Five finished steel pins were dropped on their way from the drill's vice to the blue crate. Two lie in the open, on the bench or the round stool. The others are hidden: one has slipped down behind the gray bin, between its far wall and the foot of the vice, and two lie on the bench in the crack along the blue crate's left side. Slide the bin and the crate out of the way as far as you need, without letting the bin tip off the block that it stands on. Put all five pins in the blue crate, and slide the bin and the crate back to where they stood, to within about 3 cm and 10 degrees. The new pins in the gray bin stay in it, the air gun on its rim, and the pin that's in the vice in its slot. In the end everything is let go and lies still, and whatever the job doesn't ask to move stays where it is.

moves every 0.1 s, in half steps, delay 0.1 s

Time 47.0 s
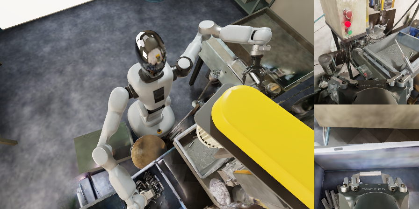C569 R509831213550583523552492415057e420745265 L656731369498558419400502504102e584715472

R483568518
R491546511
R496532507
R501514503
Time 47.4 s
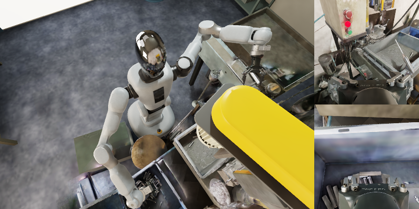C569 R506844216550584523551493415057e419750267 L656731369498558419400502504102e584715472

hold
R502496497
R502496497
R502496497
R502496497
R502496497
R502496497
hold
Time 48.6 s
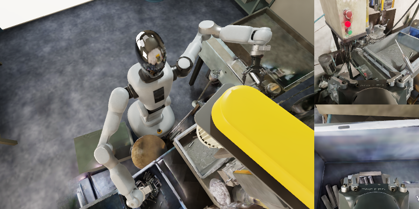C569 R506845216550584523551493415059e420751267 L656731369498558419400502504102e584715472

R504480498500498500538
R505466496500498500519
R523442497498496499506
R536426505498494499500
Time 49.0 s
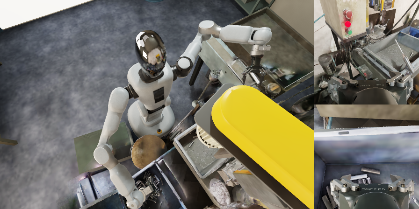C569 R507840216550584523553493415099e420749267 L656731369498558419400502504102e584715472

R550438513498492499500
R551462520500494500500
R548486528
R545496531
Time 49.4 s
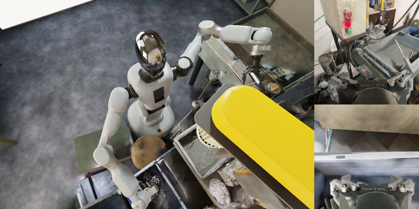C569 R516830218549584525556492417099e422746265 L656731369498558419400502504102e584715472

R552502537
R565504547
R591500567
R601500577502496497500
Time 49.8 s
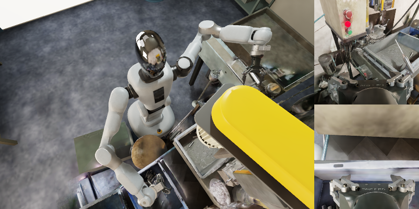C569 R526830223548585523554492416100e425746264 L656731369498558419400502504102e584715472

R601500577
R599500576
R594500573e551530504
R589500573e550532506
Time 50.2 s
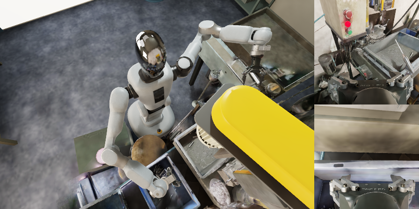C569 R544830234549585522554491416100e432749264 L656731369498558419400502504102e584715472

R580498565
R571496558
R551496544
R536498533
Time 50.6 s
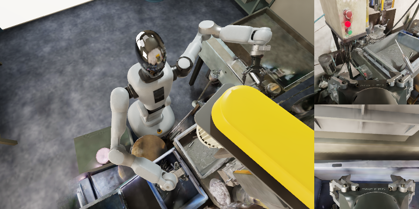C569 R557830243549584523554491417101e440753265 L656731369498558419400502504102e584715472

R519500523
R511500516
R508500514
R506500513
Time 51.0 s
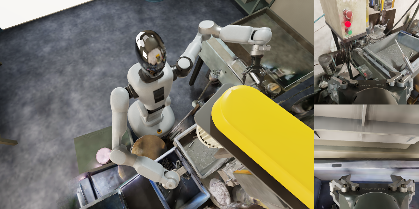C569 R560830245549584523555491417101e442753265 L656731369498558419400502504102e584715472

R506500513
R508500514
R508500514
R506500513
R493494508503500499464
R479486500503500499464
R451466488503498499473
R429452475501498498492
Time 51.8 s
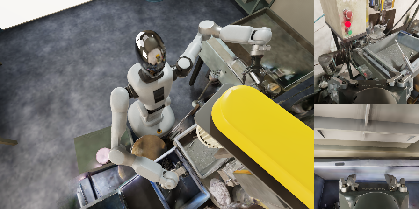C569 R557828246549584525555492417069e439752265 L656731369498558419400502504102e584715472

R420428474502500497500
R419414488504500498500
R437400509506498494500
R452392527509496493500e439476509
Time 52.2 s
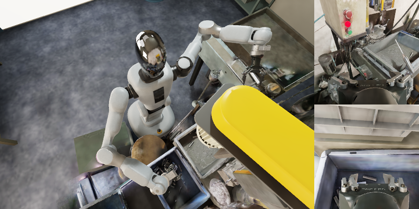C569 R541813242550582528556494417065e425746264 L656731369498558419400502504102e584715472

R470392547511496493500
R487392557512496491500
R498400571511494493500
R505404575510496492500
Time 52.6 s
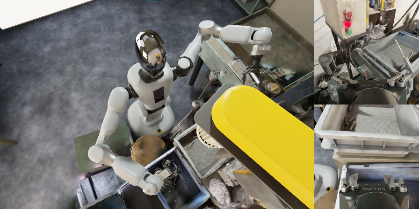C569 R536791252554576536557498418065e416742265 L656731369498558419400502504102e584715472

R511410585510496492500e477470500
R515418590510498492500e479470500
R521436598506498494500
R526448606506500494500
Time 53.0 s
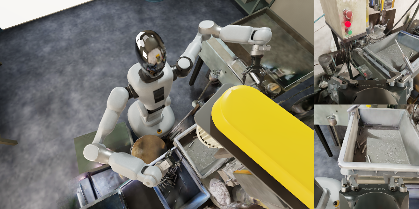C569 R539773269558570542558500419065e413737265 L656731369498558419400502504102e584715472

R538464613506500494500
R545482617503502495500e510482492
R550506617503500495500e515460486
R548528609501500498500
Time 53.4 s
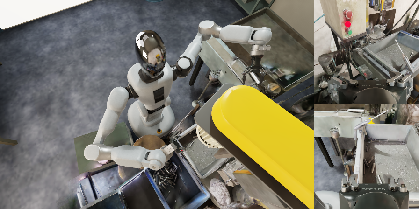C569 R548766290563565543556501417065e414737265 L656731369498558419400502504102e584715472

R547550590
R543562576500498500500
R534562552
R526558543e530500492
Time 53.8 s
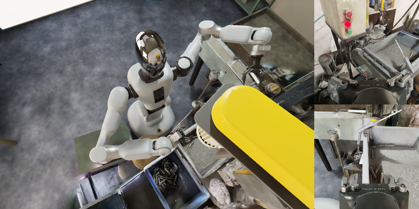C569 R559775306564564542555499417065e422736262 L656731369498558419400502504102e584715472

R518542524e522478490
R509532512
R505516503
R501506503
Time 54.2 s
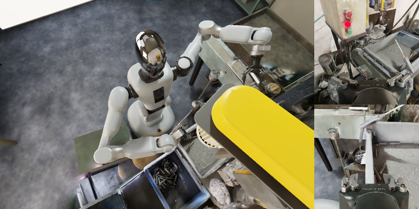C569 R562782310564564543556500417065e426736261 L656731369498558419400502504102e584715472

R497504501
R497504501
R497504501
R499504502
R499504502
R499504502
R499504502
R497504501
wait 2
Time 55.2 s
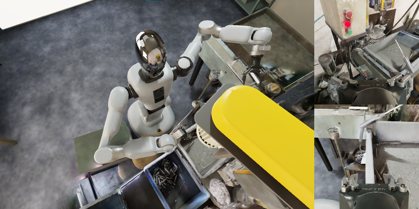C569 R562783310564564543556500417065e426736261 L656731369498558419400502504102e584715472

hold
R500500500500500500460
R499500502500500500460
R499500502500500500460
R500500500500500500465
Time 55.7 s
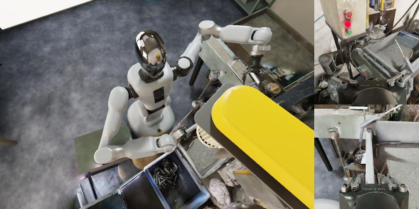C569 R562783310564564543556500417029e426736261 L656731369498558419400502504102e584715472

R501500498500500500476
R500500500502500501481
R500500500502500501481
R500500500500500500481
R504492509500502500490
R506484517500504500490
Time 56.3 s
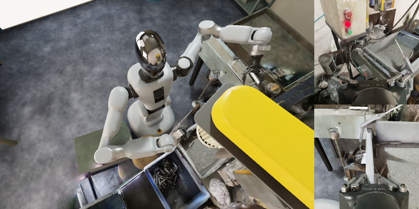C569 R562783310564564542555500417020e427736261 L656731369498558419400502504102e584715472

R513486540500508500490
R518488559501510498490e528482491
R523490580502512497490e542468488
R524488590501512498490
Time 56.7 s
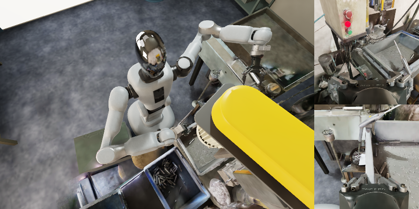C569 R566782317567565536547501412020e431735260 L656731369498558419400502504102e584715472

R525488600501512498490
R526488606501512498490e590506497
R525490607501512498490e600510503
R524488605501510498490
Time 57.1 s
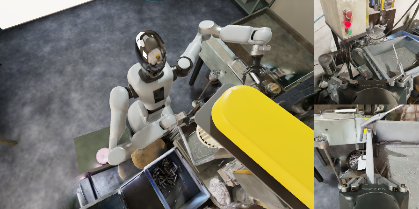C569 R572782333571565526534500406020e445735259 L656731369498558419400502504102e584715472

R520488593502510497490
R519490583504508498490
R513490561504504498490e573468510
R509490544503502499490e556442503
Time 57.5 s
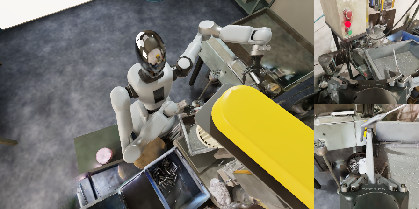C569 R576782348573565520526501403020e463739262 L656731369498558419400502504102e584715472

R503498511
R500504496
R500502493e495468493
R499502495e500468496
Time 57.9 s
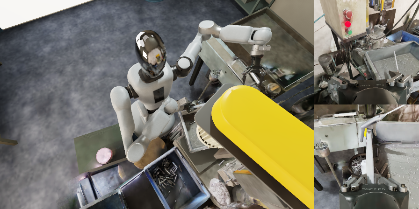C569 R576782352574564520526501403020e468733262 L656731369498558419400502504102e584715472

R499502495
R500502496
R500502496
R500502496
R500502496
R500502496
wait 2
L494502483498498499465
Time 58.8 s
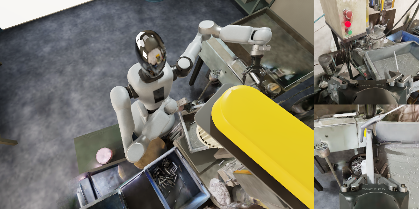C569 R576782351574564520526501403020e468730262 L656731369498558419400502504102e584716472

L489504463494496499465
L475510432490496497475
L467514409489492496493
L452520391489494496500
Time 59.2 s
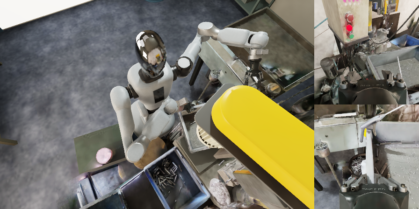C569 R576782351574564520526501403020e468730262 L655732360504554416400504499068e583720473

L447522385490494494500
L442526385491492495500e504502498
L438528385493494496500e510484494
L435540390498494496500
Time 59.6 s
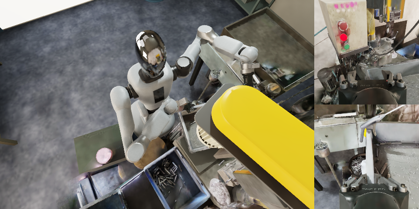C569 R576782351574564520526501403020e468730262 L647736337513546412401507490068e584725472

L433540389499492497500
L428540393501492498500e551484468
L426542397501494498500e562474457
L427550404506494501500
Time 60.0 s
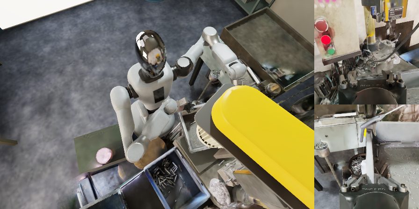C569 R576782351574564520526501403020e468730262 L636743315521544413402509481068e593723466

L424552404508492502500
L426554405510492503500
L426558408511492504500
L436560407512488503500
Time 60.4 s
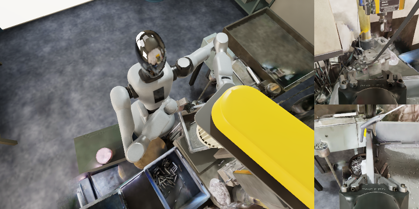C569 R576782351574564520526501403020e468730262 L623754295527550417404508474068e611720447

L439562406514488504500
L451568406517486507500
L468570407517482507500
L487576407521476508500e522472316
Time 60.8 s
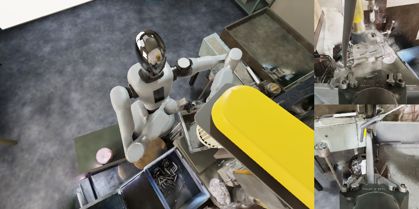C569 R576782351574564520526501403020e468730262 L611766276533559426407508465068e626718413

L504582410524472510500e501466320
L526580416523470511500
L534588422523468516500
L539592449518470517500
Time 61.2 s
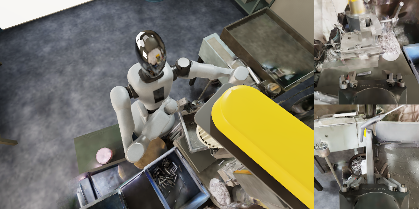C569 R576782351574564520526501403020e468730262 L609784258538574444414507450068e627714379

L543590470512472519500e482502441
L540576495510480518500e491492472
L534556506511488513500
L524534510508494510500
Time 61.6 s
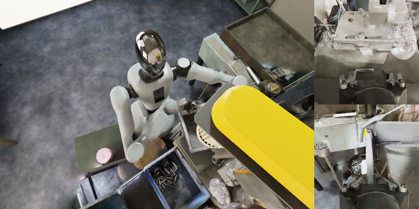C569 R576782351574564520526501403020e468730262 L615801254536583458422502437068e624715366

L512524507505498507500
L504512505e498488499
L505506503e499486497
L503498499
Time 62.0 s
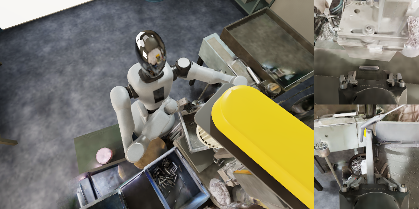C569 R576782351574564520526501403020e468730262 L618805255532586461423500436068e624715366

hold
hold
L503510495
L505518491
L507522492
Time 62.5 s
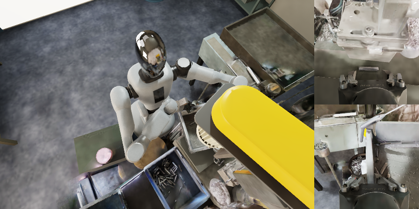C569 R576782351574564520526501403020e468730262 L618806254532586461423500436068e623714366

L506518494e495488485
L505514496e495484485
L507508495502500501500
L506510497
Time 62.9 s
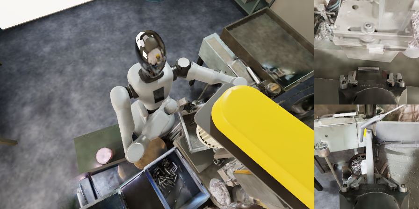C569 R576782351574564520526501403020e468730262 L619809253532586461423500436068e622713364

L506510494
L504512498
L501510498
L503506499e495488493
